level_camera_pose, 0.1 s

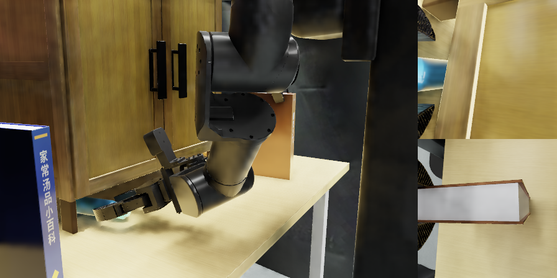R 210 111 1119, 21 97 -9, 44 -1 90, 37. L -227 328 815, -88 37 30, 33 0 95, 75. Camera 352, 0 20 98, 100 0 0
R553528530521597491544499590037 L443582454412537530533500595075

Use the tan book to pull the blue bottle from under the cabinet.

R552528529521597491544499590075 L442583454412538530533500595035
